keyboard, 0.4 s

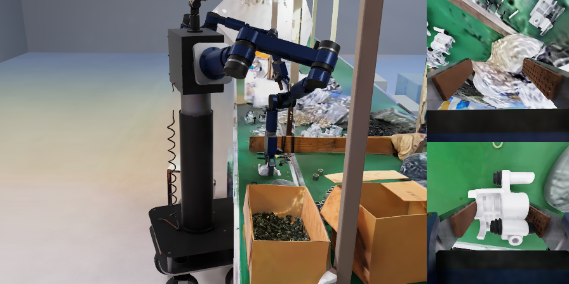R 249 828 1884, 0 100 5, 8 5 -100, 66. L 427 644 2638, 31 95 7, -44 8 89, 74. Base. Camera 860, 0 34 94, 100 0 0

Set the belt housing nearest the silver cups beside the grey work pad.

R> d3 f6 s1 x41
